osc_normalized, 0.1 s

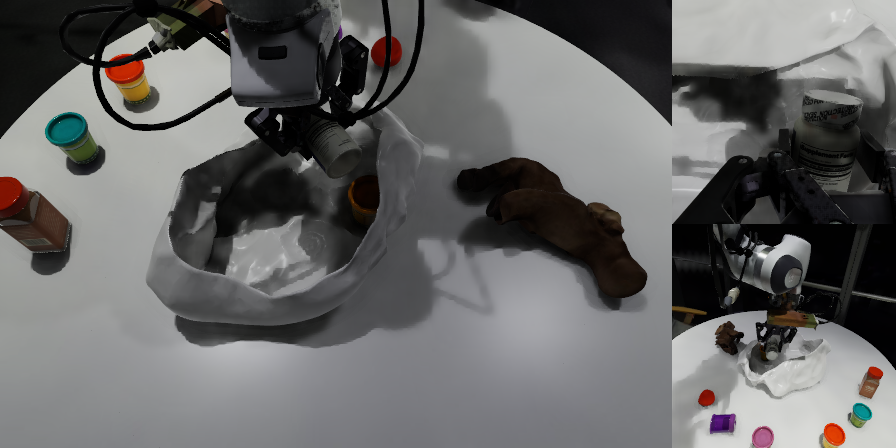R 660 32 106, -9 13 -99, -66 73 15, 49. Camera 1008 52 563, -46 0 -89, -1 100 0

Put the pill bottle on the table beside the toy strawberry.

[-0.016, 0.028, 0.070, 0.000, 0.000, 0.000, 0.79]
